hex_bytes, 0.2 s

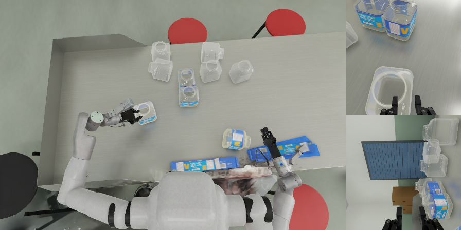R 438 1052 265, -31 0 95, -1 100 0, 27. L -199 1106 372, 65 67 36, 48 0 -88, 27. Camera 1279, -1 95 32, 100 1 0

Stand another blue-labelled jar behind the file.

80080080080080080098681D7F481F8158027EE98C
